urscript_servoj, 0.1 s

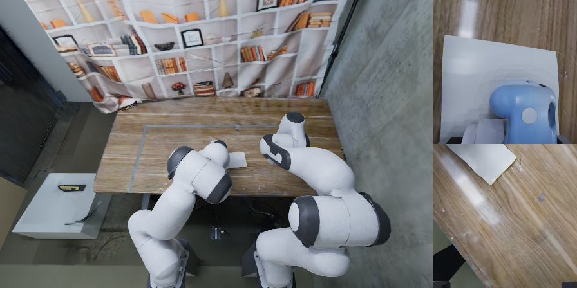R joints 7 -14 -11 -148 -4 134 -8, 423 -280 252, 0 -1 -100, 79 -62 0, 75. L joints -53 34 22 -133 -24 174 -66, 488 23 36, 23 4 -97, 96 14 23, 49. Camera -131 18 1225, 53 1 -85, 1 -100 0
servoj([0.1212, -0.2440, -0.1927, -2.5856, -0.0713, 2.3413, -0.1343]) # right
rq_move(10) # right
servoj([-0.9337, 0.5948, 0.3885, -2.3202, -0.4125, 3.0347, -1.1480]) # left
rq_move(95) # left

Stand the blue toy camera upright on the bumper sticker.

rq_move(0) # right
servoj([-0.9077, 0.5961, 0.3652, -2.3220, -0.4128, 3.0664, -1.1259]) # left
rq_move(48) # left
